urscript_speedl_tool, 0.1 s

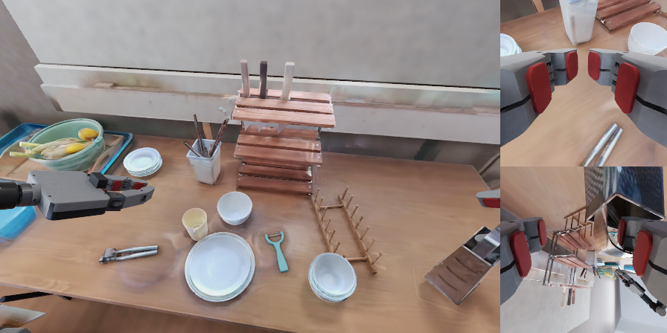R 524 466 292, -58 70 43, -54 7 -84, 106. L -307 555 456, 49 65 58, 76 1 -65, 22. Base. Camera 714, 0 71 71, 100 0 0

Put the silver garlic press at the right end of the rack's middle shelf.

speedl(in_tool([-0.012, -0.001, -0.011, -0.07, 0.65, -0.18]), a=5) # right
rq_move(0) # right
speedl(in_tool([0.000, 0.000, 0.000, 0.00, 0.00, 0.00]), a=5) # left
rq_move(198) # left
set_base([0.000, 0.000, 0.00])
